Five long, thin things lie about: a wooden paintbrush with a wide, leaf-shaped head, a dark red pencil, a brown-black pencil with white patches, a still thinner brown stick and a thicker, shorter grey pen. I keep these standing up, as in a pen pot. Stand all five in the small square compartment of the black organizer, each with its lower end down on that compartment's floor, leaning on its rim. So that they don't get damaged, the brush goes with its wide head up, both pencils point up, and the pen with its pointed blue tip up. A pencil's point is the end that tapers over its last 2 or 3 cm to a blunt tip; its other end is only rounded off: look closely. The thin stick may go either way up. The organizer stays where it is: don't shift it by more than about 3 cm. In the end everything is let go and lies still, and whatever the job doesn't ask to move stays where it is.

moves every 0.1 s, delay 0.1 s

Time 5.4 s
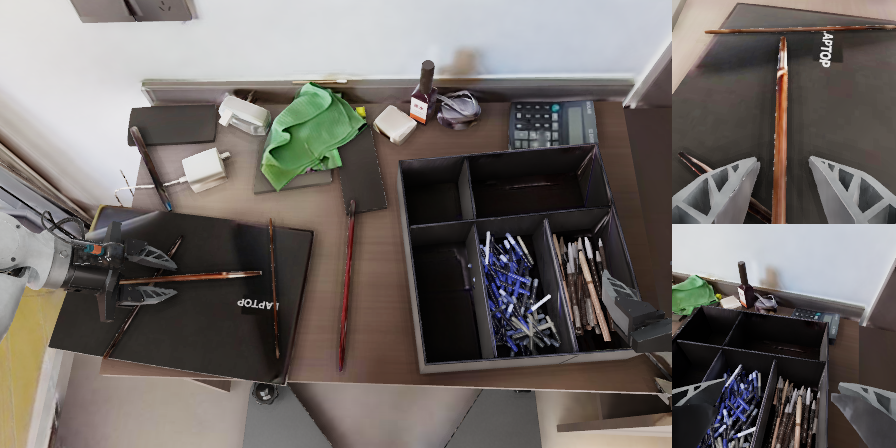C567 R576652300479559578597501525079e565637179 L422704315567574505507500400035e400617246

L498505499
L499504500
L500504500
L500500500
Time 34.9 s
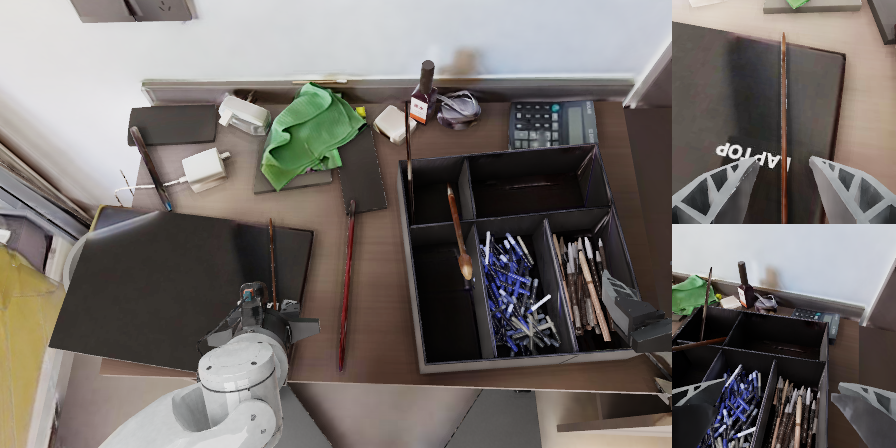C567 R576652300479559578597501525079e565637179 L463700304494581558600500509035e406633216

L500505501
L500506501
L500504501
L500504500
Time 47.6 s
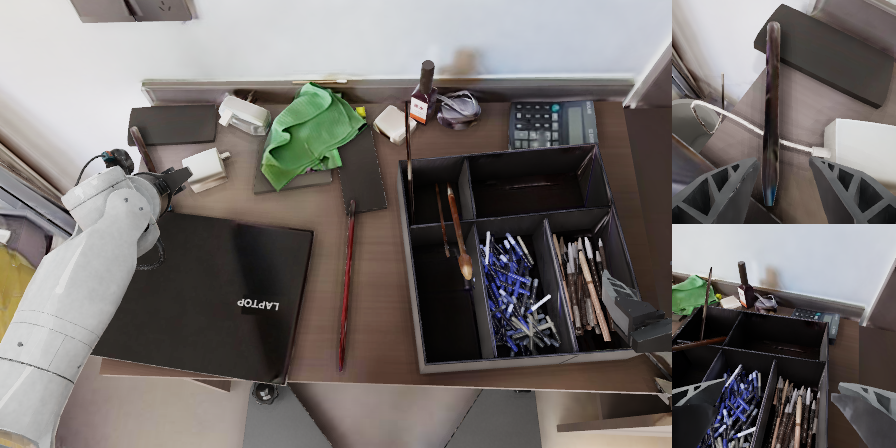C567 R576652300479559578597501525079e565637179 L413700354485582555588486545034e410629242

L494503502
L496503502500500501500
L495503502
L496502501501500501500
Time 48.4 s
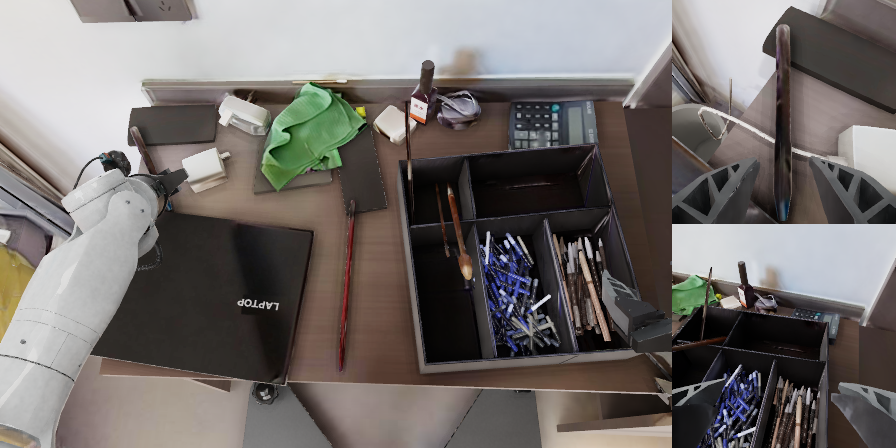C567 R576652300479559578597501525079e565637179 L411702355483581555588488546034e410629243

hold
L502507499500499500494
L503514498500499500494
L503517497
L500514498
L500509499499500500492
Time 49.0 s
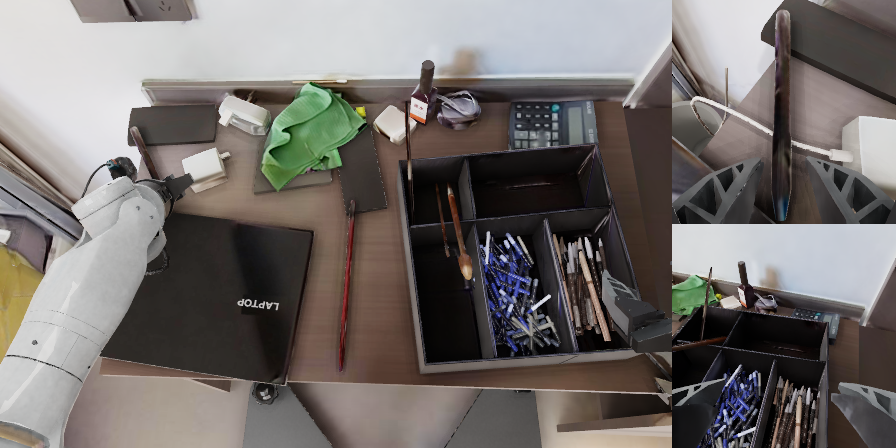C567 R576652300479559578597501525079e565637179 L412706354482581556588488546029e412630243

L500504500499500500492
L500501501500500500474
L500500501500500500478
L500500500500500500490
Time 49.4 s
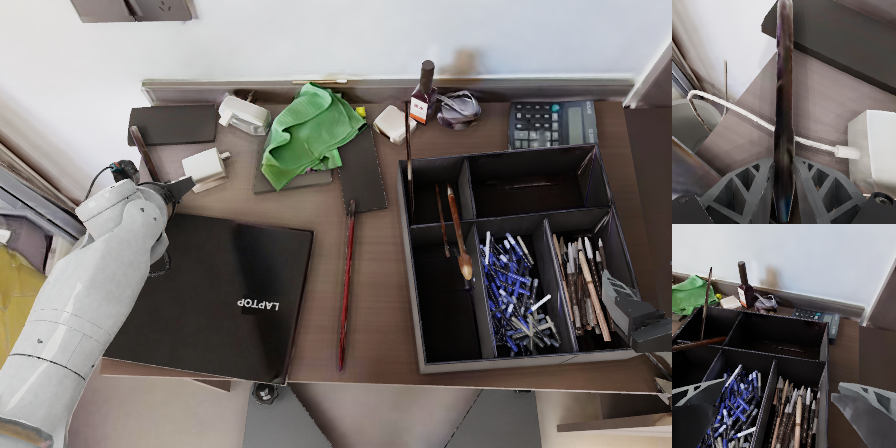C567 R576652300479559578597501525079e565637179 L412708354482581555588488546011e412630244

L500500500500500500490
L500501500500499500490
L500495500
L500490500
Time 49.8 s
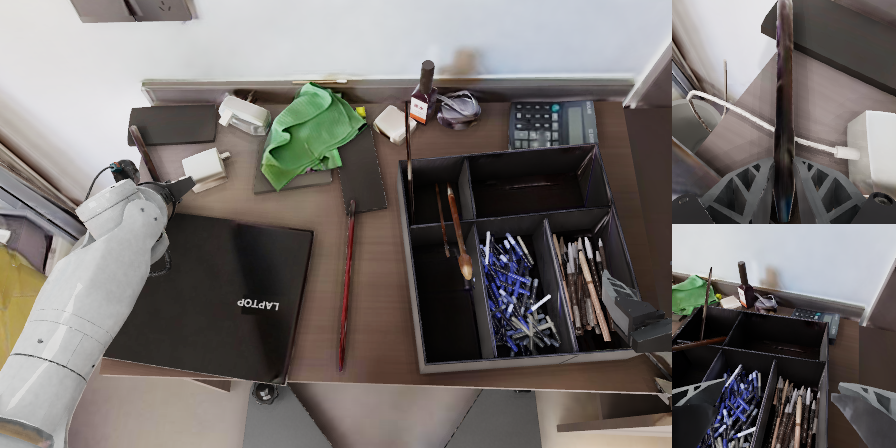C567 R576652300479559578597501525079e565637179 L412708354482581555588488546010e412630244

L500482501
L500477500
L500484501
L500495501
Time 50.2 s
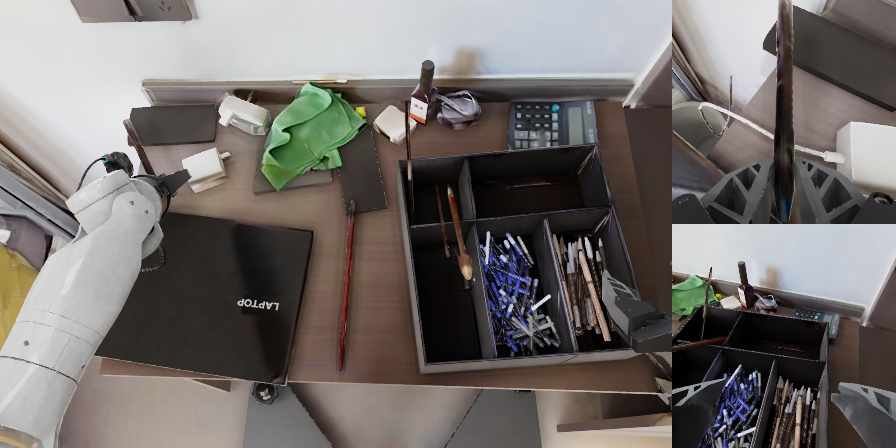C567 R576652300479559578597501525079e565637179 L412701354482581555588488547010e410629242

hold
hold
L517488490498500496491
L534476481496500492491
L544467481497501489491
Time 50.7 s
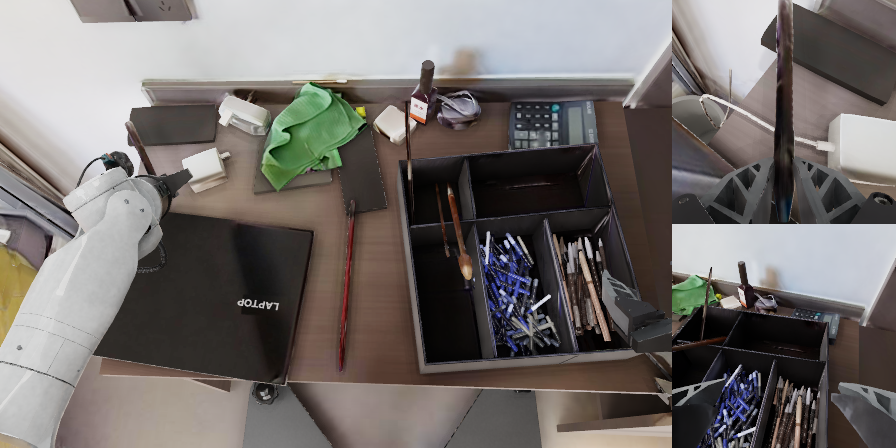C567 R576652300479559578597501525079e565637179 L416698351484584553587486548010e410630241

L543467481497501488491
L542467481496501487491
L542467481496501487491e511510492
L541467481496500486491e512510494
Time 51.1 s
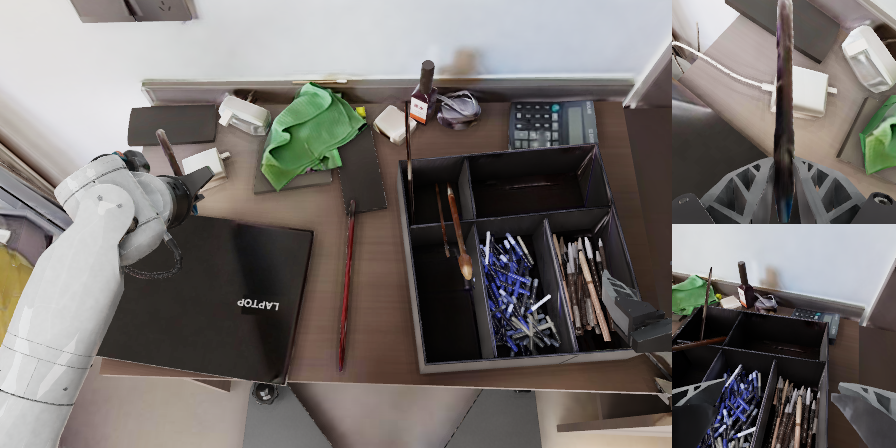C567 R576652300479559578597501525079e565637179 L433685342500589546584475548010e410632236

L543467480496500485491
L541467481496500485491
L542467481495500484491
L541467480495500484491e491493504
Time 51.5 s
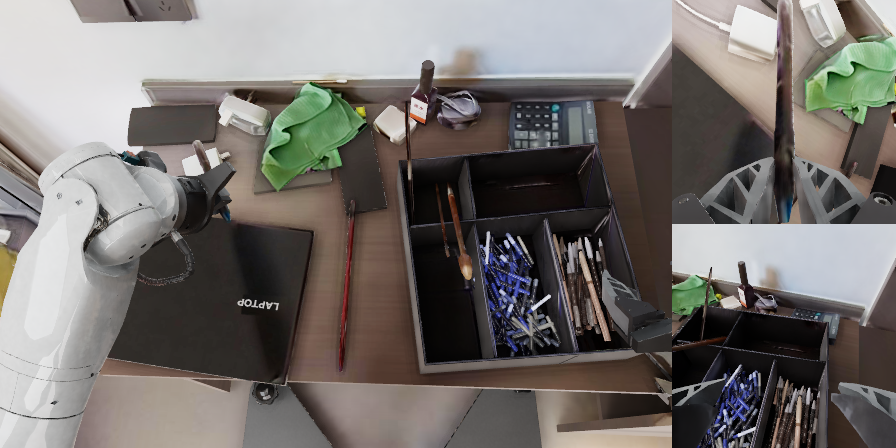C567 R576652300479559578597501525079e565637179 L451673332520590538577462551010e414634235

L540467481495500485491e486490504
L539468480495500486491
L542468480495500485491
L537475483496500486491e493495502
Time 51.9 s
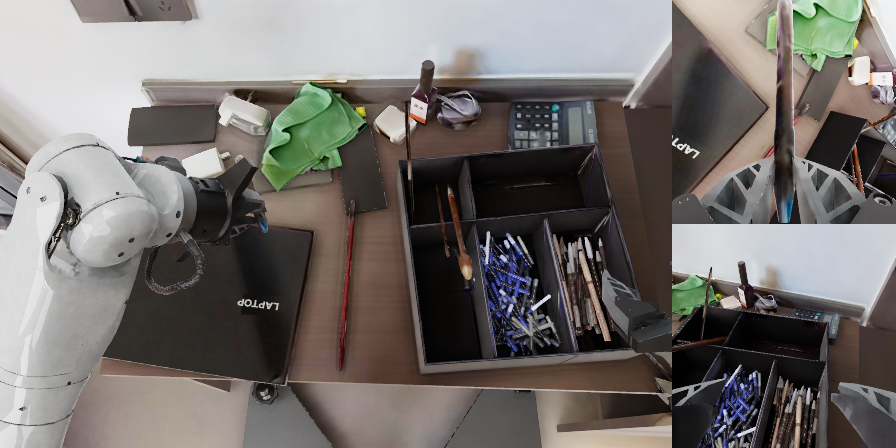C567 R576652300479559578597501525079e565637179 L468660322540587529566450556010e412633236

L532483485496501488491e490493500
L529489484496501490491
L518493491498500494491
L520497489498500494491e491494498
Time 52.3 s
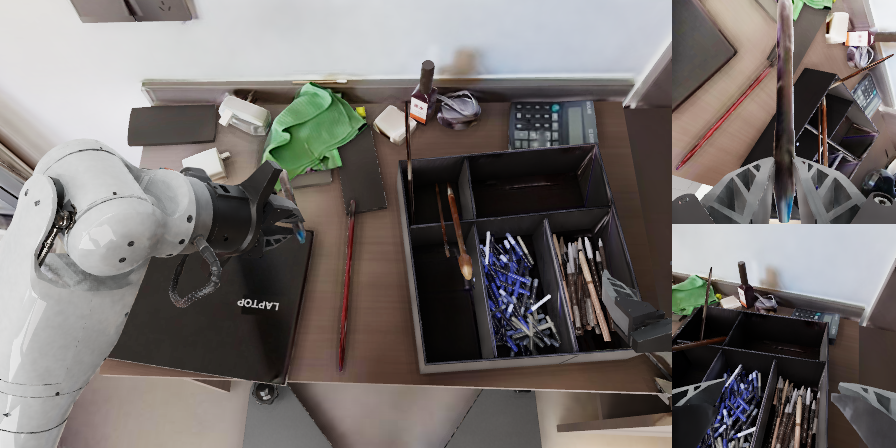C567 R576652300479559578597501525079e565637179 L480654316554581524558444559010e410632236

L528499485497500491491e489494497
L532501481496501491491
L520501488497501494491
L521499489498501494491e494496499
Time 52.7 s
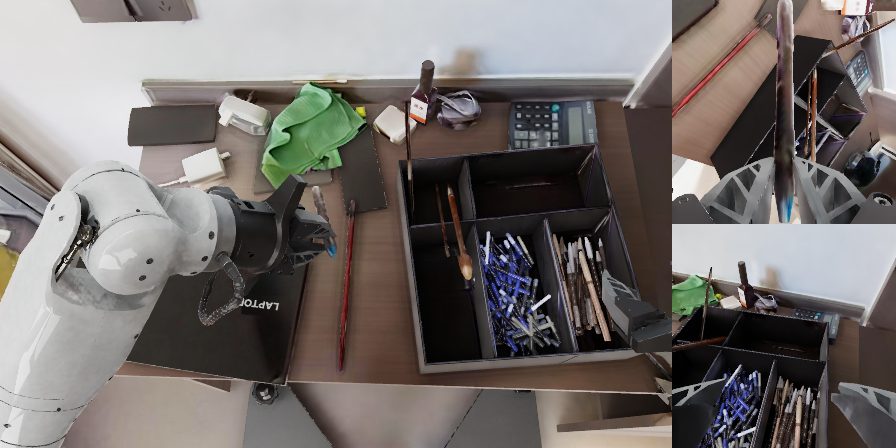C567 R576652300479559578597501525079e565637179 L490653310562575521551441562010e408631235

L528499486497500492491e495497498
L532501481496501492491
L521500488497501494491
L523500492497500493491
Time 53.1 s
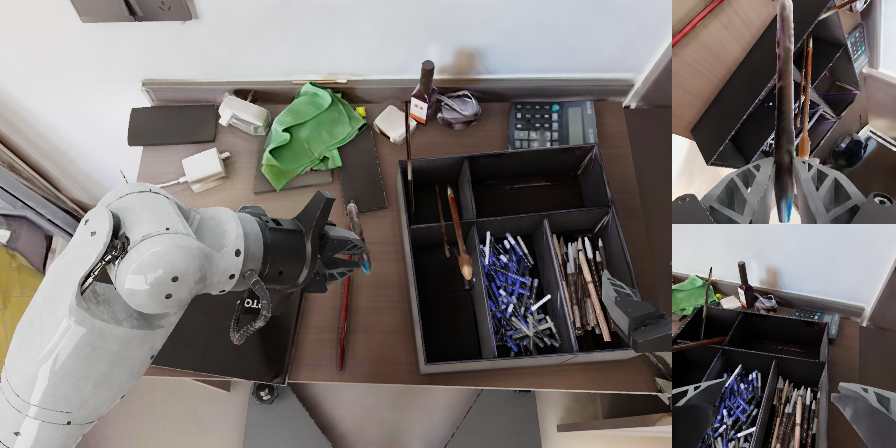C567 R576652300479559578597501525079e565637179 L500653304570569517545438565010e409632234

L531499494497500490491
L534502492496501490491e515509499
L525503509496500491491
L518503526496500492491
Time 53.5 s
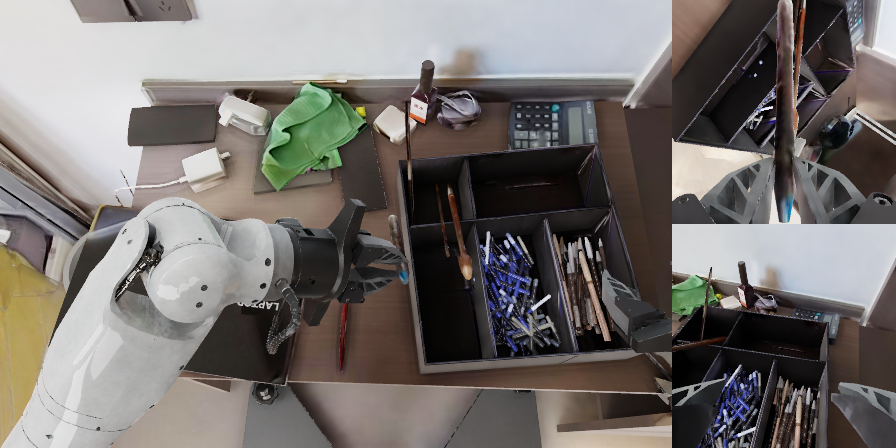C567 R576652300479559578597501525079e565637179 L512653302578561514538436567010e414635234

L514502535496500492491
L508501522498500495491
L507504522499499498491e519503512
L510507529499500497491e525503518
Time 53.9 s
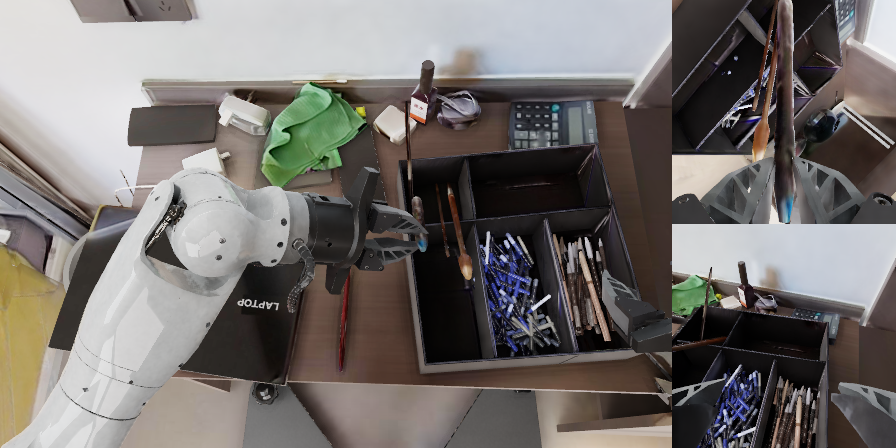C567 R576652300479559578597501525079e565637179 L517654312583554511532436570010e421636240

L512507535499500496491
L507518528
L506528518
L505534512
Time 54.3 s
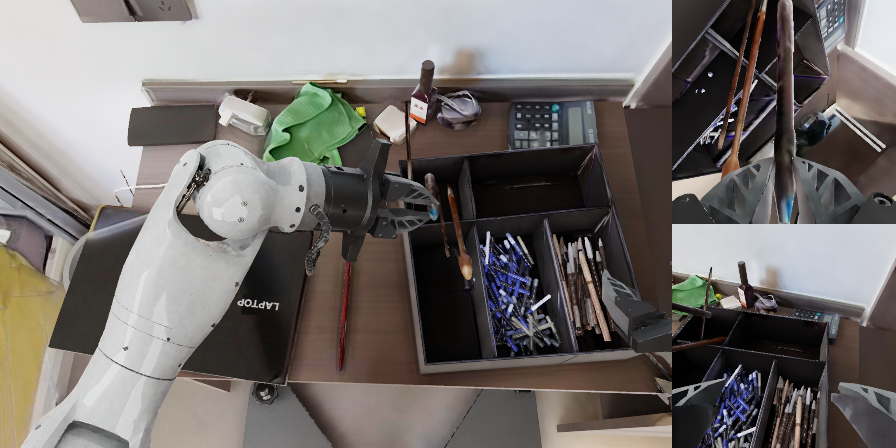C567 R576652300479559578597501525079e565637179 L522659323585551511530435570010e430637246

L503521507
L502518504e510503500
L502518504e511503500
L502519503
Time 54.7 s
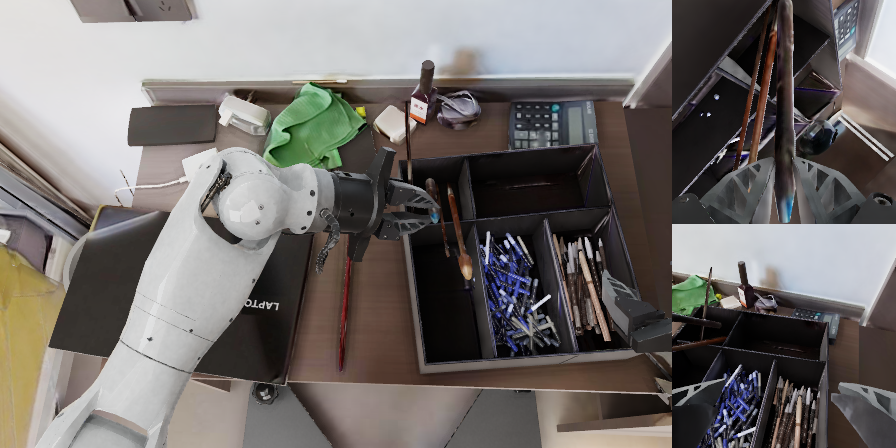C567 R576652300479559578597501525079e565637179 L523669325585552510530436570010e433637247

L500516503
L501512502
L501509502
L501507502
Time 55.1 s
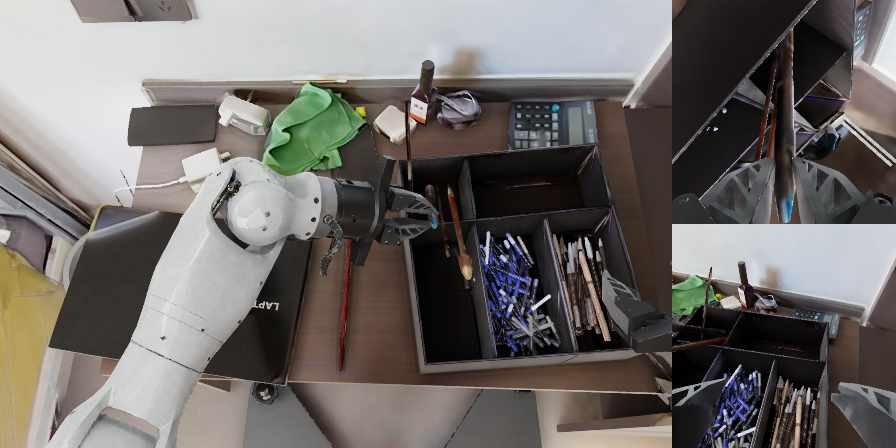C567 R576652300479559578597501525079e565637179 L523675326585551511530436571010e435638247

L501506502
L501505501
L501505501
L501505502
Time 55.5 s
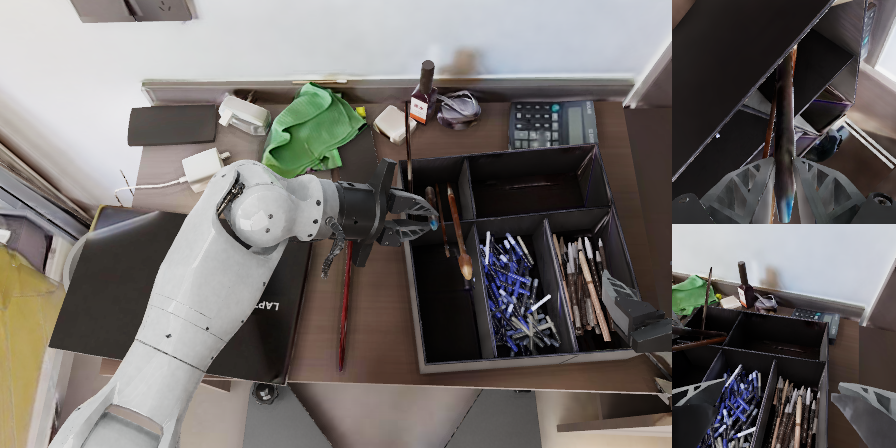C567 R576652300479559578597501525079e565637179 L524678327585551511530436571010e436637248

L501505502
L501503501
hold
hold
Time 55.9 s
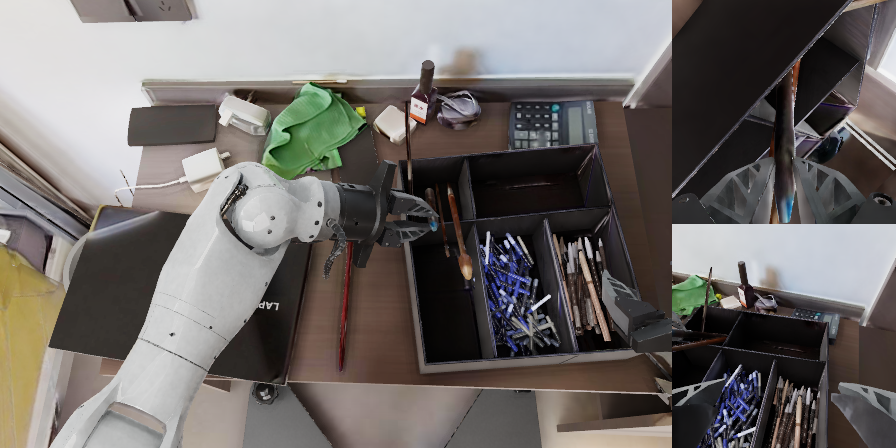C567 R576652300479559578597501525079e565637179 L524679327585552511530436571010e437637248

hold
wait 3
L500500500500500500540
L500500500500500500540
L500500500500500500534
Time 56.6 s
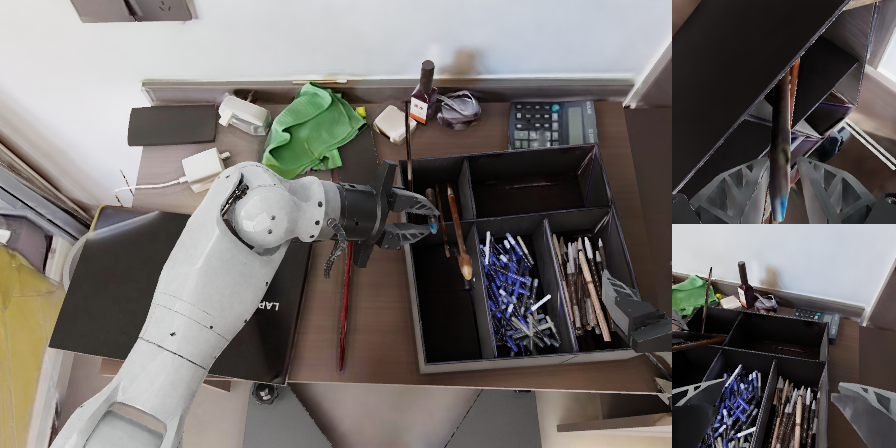C567 R576652300479559578597501525079e565637179 L524679327585551510530436571027e437637248

L500500500500500500515
hold
hold
hold
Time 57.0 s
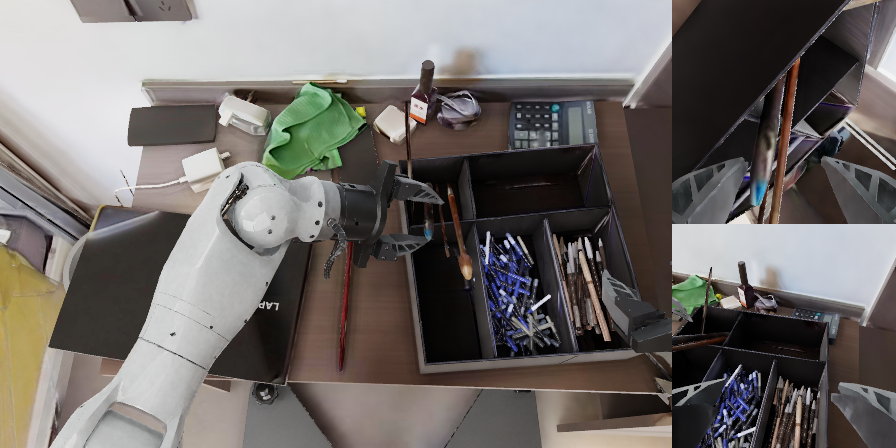C567 R576652300479559578597501525079e565637179 L524679327585551510530436571052e436637248

hold
L487489498
L473478495
L472482496505501507500
L479491494510504513500
L487497491511506514500
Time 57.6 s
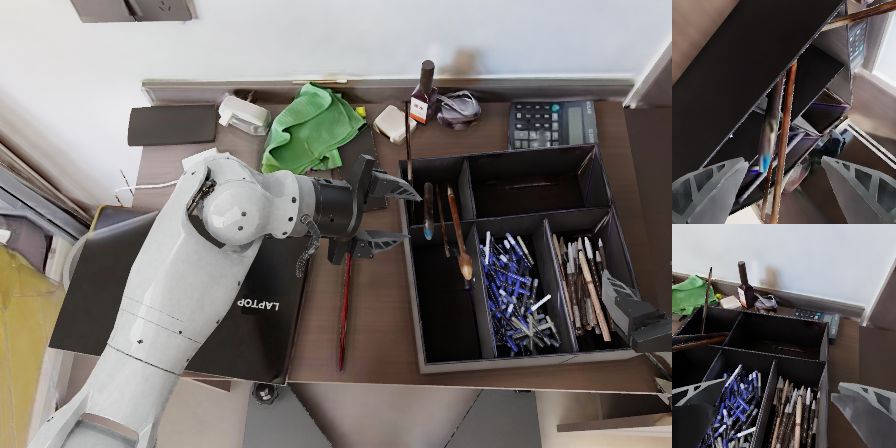C567 R576652300479559578597501525079e565637179 L515674326582556512535435567052e430637246

L487502491511505514500
L489506490511505514482
L490508489511506515482
L492510488510506514489
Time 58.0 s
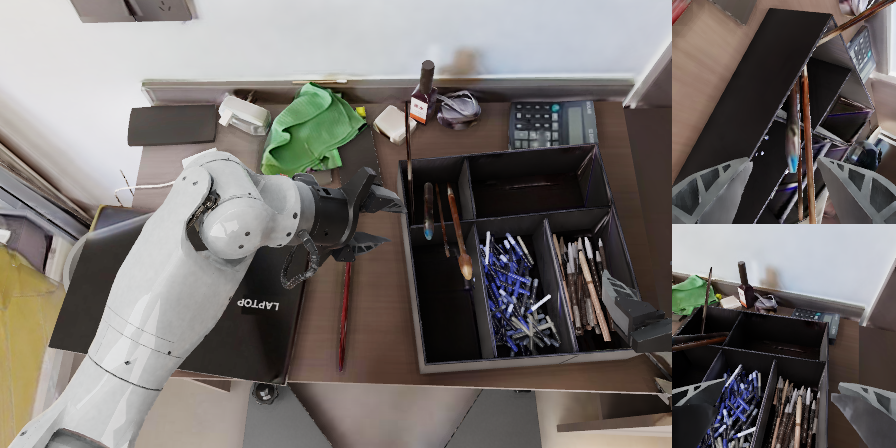C567 R576652300479559578597501525079e565637179 L509675323569570517554434552041e425636244

L493511488510505514500
L493512488510505514500
L494511488511506514500
L493511489511506514500e497503489
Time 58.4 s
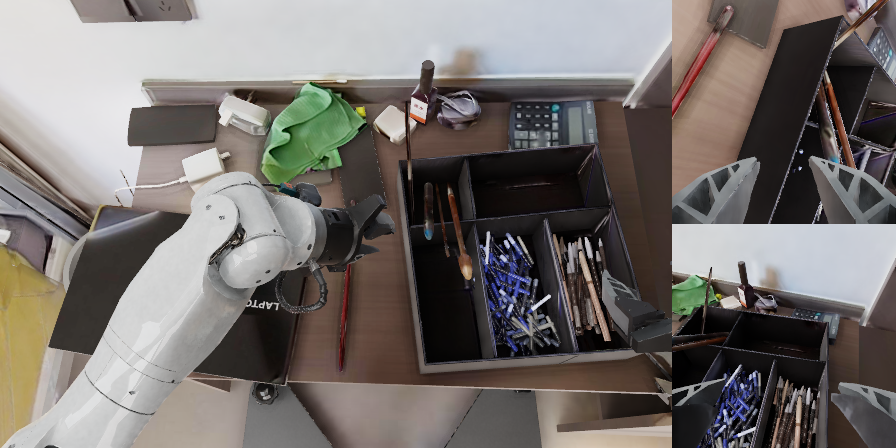C567 R576652300479559578597501525079e565637179 L505680320555580525570440537035e421636241

L493511488510505514500e498503489
L494512487510505514500
L494512487510506514500
L494512487510506514500
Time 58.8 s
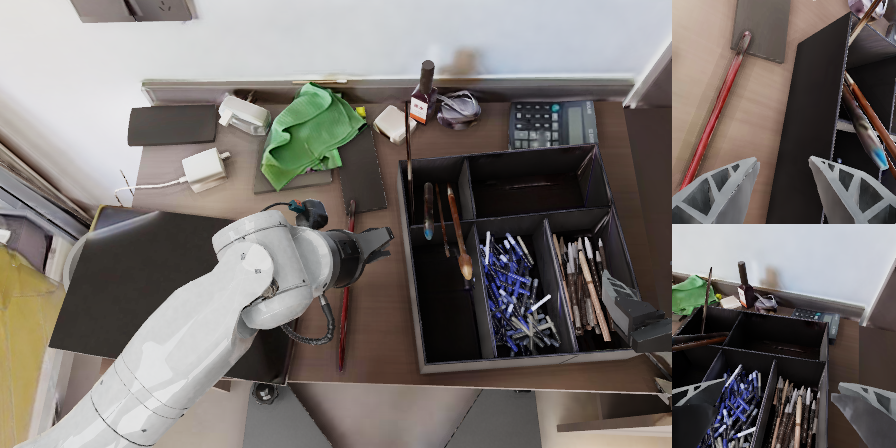C567 R576652300479559578597501525079e565637179 L501685317540585535584451522035e420637238

L493512488510505514500
L493512487509505514500
L493513487510506514500
L493513487510506514500
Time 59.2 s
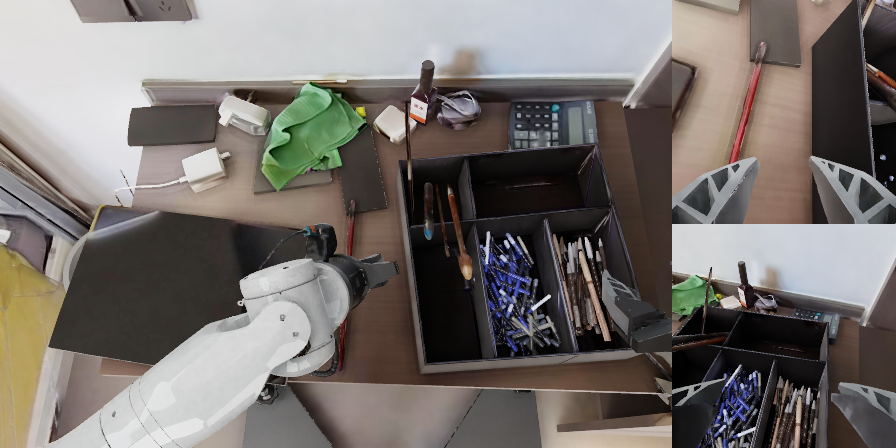C567 R576652300479559578597501525079e565637179 L497689313525585547594467509035e418637235

L493515485509506514500
L492516486510505514500
L492516487509505512500e500503488
L495513489504503508500e501503490
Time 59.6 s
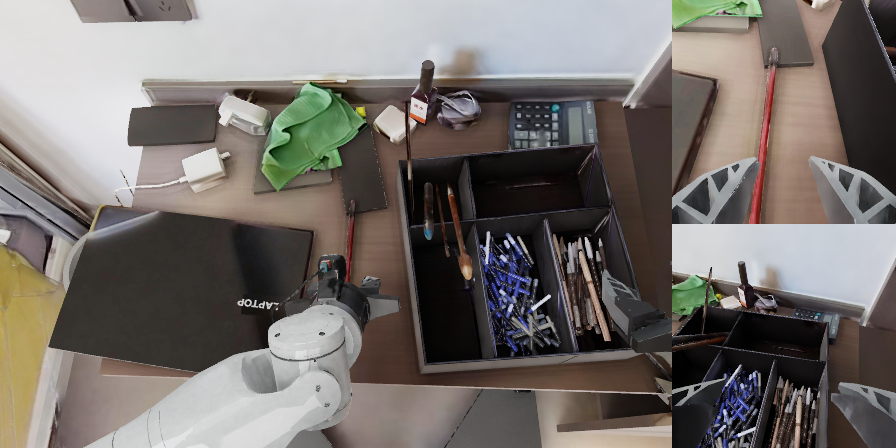C567 R576652300479559578597501525079e565637179 L494694310513579560599486497035e416637233

L495511491502502505500
L495509494503502504500
L495510494502501504500
L496508495502501503500
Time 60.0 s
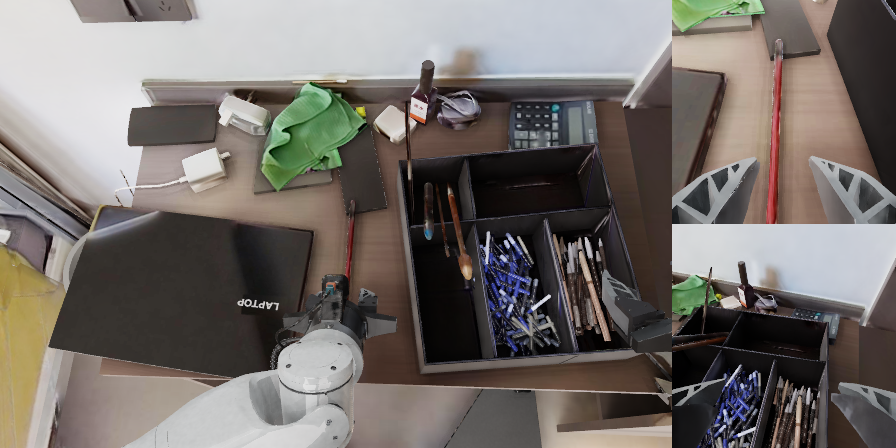C567 R576652300479559578597501525079e565637179 L492698307509577564600494493035e416637230

L497506496501500503500
L496507496501500503500
L497506497
L497506496501501502500
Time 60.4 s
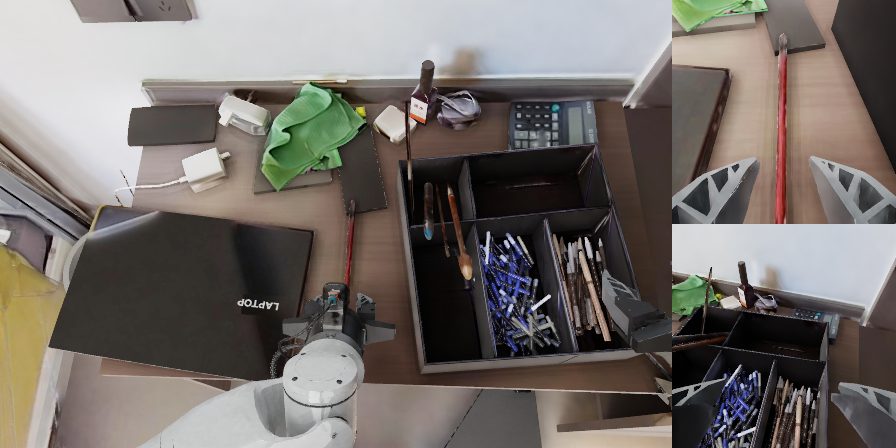C567 R576652300479559578597501525079e565637179 L490700306506575566600498492035e416637230

L496505497
L498504497
L498502499
hold
